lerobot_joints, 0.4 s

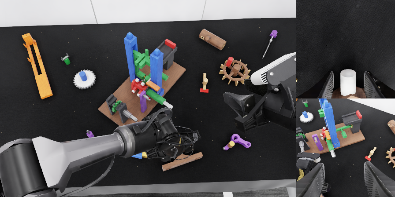R joints 28 50 -61 0 54 0, 224 -177 295, 67 41 -62, 50 -86 -2, 48. L joints -64 113 -78 0 44 -79, 196 -78 20, 8 -25 -97, 27 -93 26, 37. Camera 2 -3 704, 47 0 -88, -4 -100 -2
{"right_j1.pos": 28.0, "right_j2.pos": 49.7, "right_j3.pos": -61.3, "right_j4.pos": 0.5, "right_j5.pos": 53.9, "right_j6.pos": -0.3, "right_grip.pos": 47, "left_j1.pos": -63.7, "left_j2.pos": 112.5, "left_j3.pos": -77.6, "left_j4.pos": 0.2, "left_j5.pos": 44.1, "left_j6.pos": -79.4, "left_grip.pos": 37}

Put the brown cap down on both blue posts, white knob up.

{"right_j1.pos": 28.0, "right_j2.pos": 49.7, "right_j3.pos": -61.3, "right_j4.pos": 0.5, "right_j5.pos": 53.9, "right_j6.pos": -0.3, "right_grip.pos": 48, "left_j1.pos": -63.4, "left_j2.pos": 112.5, "left_j3.pos": -77.5, "left_j4.pos": -0.7, "left_j5.pos": 44.4, "left_j6.pos": -78.4, "left_grip.pos": 0}
